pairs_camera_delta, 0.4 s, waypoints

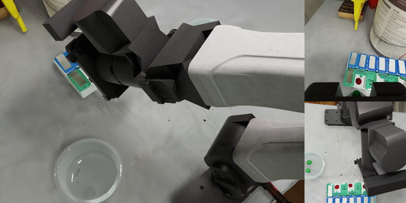R -86 -38 571, -57 -15 81, 64 -69 33, 12. Camera 558, 0 -45 -89

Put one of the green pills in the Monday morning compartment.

position x=-16 y=-20 z=+23 rotation rx=+3.7 ry=-0.2 rz=+10.6 grip=-6
